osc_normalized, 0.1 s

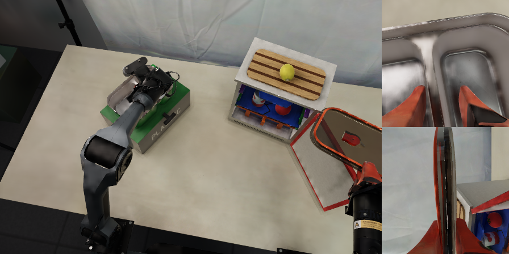R 219 -327 375, 96 -17 -22, -22 3 -98, 14. L 473 281 160, 37 39 -84, 74 -67 2, 31. Camera -19 33 970, 42 7 -90, 17 -99 0

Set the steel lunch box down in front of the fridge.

[0.000, 0.000, 0.000, 0.000, 0.000, 0.000, 1.00, -0.001, 0.001, -0.003, 0.000, 0.000, 0.000, 0.35]
